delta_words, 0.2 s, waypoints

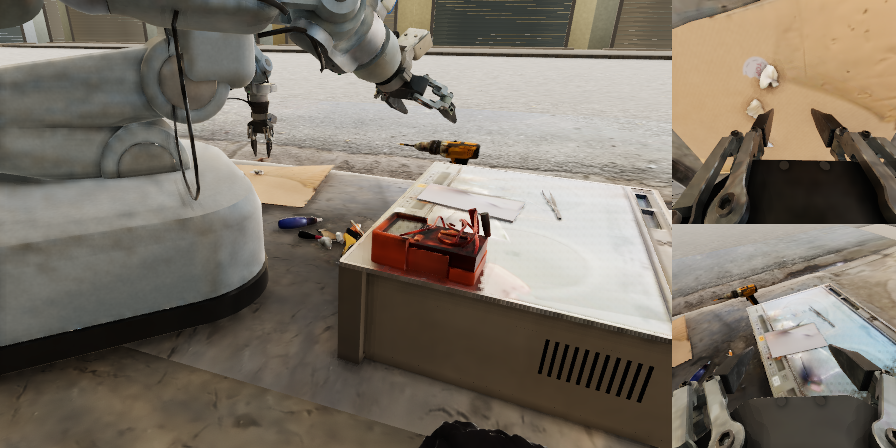R 163 141 790, 59 59 55, 67 2 -74, 101. L -265 414 1588, -1 100 1, 91 2 -42, 53. Camera 512, 0 40 92, 100 0 0

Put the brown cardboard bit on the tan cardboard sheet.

L right 91 up 10 near 171 ccw 10 tipright 1 close 5
